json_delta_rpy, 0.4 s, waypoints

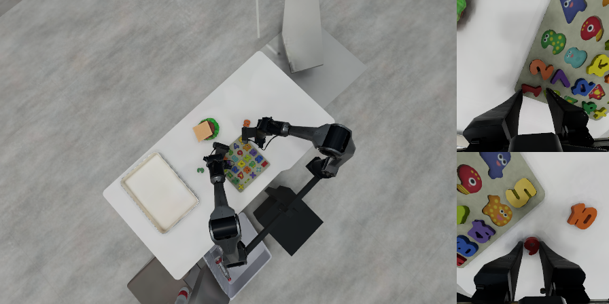R 329 -168 19, -1 -1 -100, 76 -65 -1, 27. L 360 89 23, 0 0 -100, -87 -49 0, 42. Camera 290 79 943, 9 -8 -99, -66 -75 0

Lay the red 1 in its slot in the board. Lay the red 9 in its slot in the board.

{"right": {"position": {"x": 3.9, "y": 48.7, "z": 27.6}, "rotation": {"roll": 0.8, "pitch": -1.0, "yaw": -21.2}, "grip": 0.23}, "left": {"position": {"x": 29.3, "y": 67.3, "z": 18.6}, "rotation": {"roll": -0.1, "pitch": -0.3, "yaw": 10.4}, "grip": 0.61}}
